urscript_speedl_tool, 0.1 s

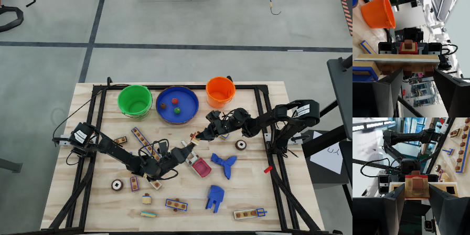R 77 829 301, -94 -3 -35, -10 98 18, 31. L 47 818 254, 81 -2 58, 11 -98 -18, 45. Camera 1021, -1 90 43, 100 2 0

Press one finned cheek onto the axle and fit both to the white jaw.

speedl(in_tool([0.000, 0.000, 0.000, 0.00, 0.00, 0.00]), a=5) # right
rq_move(206) # right
speedl(in_tool([0.004, -0.001, 0.006, -0.01, -0.05, 0.00]), a=5) # left
rq_move(163) # left
